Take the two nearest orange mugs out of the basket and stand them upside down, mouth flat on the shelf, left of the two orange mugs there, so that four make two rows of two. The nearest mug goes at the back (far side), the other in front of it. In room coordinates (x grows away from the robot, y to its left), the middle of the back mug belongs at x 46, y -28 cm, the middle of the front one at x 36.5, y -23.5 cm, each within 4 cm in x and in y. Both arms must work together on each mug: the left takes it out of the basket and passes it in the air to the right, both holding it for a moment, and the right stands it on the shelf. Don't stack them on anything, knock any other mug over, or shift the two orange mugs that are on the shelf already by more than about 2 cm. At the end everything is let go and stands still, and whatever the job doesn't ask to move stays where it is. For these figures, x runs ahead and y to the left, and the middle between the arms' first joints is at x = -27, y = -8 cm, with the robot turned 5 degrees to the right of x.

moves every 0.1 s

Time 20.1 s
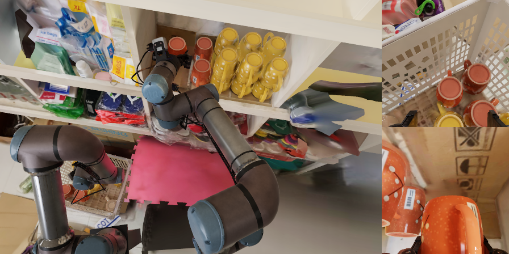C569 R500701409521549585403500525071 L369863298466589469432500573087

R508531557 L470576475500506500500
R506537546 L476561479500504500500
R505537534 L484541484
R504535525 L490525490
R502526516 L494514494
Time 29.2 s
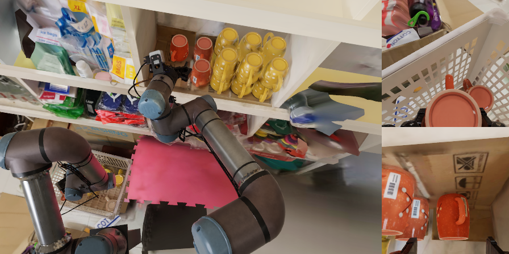C569 R497702393521547585403499525087 L357859288466588469432500574066

R488496402 L533403512500483500490
R488498402 L543405515500478500490
R488500402499499500500 L551407517500474500490
R485505406499494500500 L559409520500470500490
R482510409500489500500 L565411523500466500490
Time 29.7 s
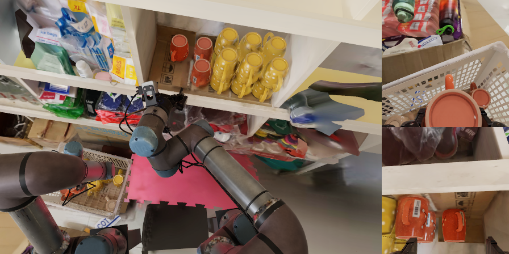C569 R493701364520548586403499523087 L369832293474589461417500556066

R477519419500480500500 L569413524500464500490
R473527428500473500500 L572414525500463500490
R469534437501466500500 L573414526500462500490
R466538442501462500500 L574415526500462500490
R465541445501459500500 L574415526500462500490
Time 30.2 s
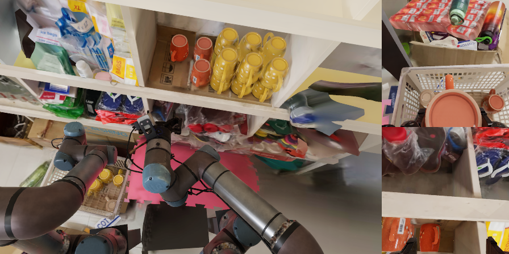C569 R484709343495548588400499495087 L391807301490589455402500521066

R464542446502457500500 L574415526500461500490
R464542447502457500500 L574415527500461500490
R464542447502457500500 L574415527500461500490
R465542448502458500500 L575415527499461500490
R466541449502458500500 L575415527499462499490
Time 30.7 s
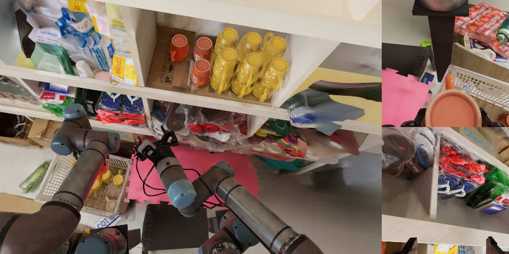C569 R473721327457547578412499452087 L413782309509589455402500480066

R469537453501462500500 L575415527499462499490
R472534457501466500500 L574415528500462499490
R478526466501473500500 L574416528500462499490
R484521473501479500500 L573416528500462500490
R490515483500486500500 L568422525500465500490
